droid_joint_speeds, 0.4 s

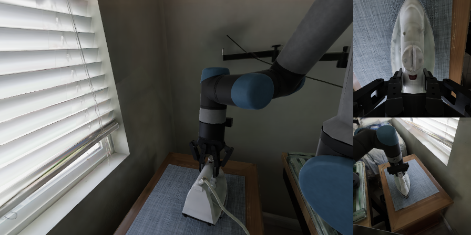R joints -224 -85 145 -143 -81 54, 338 -88 145, 3 20 -98, -99 15 0, 30. Camera 269 344 500, 33 -87 -37, -94 -32 -8

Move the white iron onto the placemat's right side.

[0.05, 0.30, -0.15, -0.14, -0.01, -0.09, 1.00]
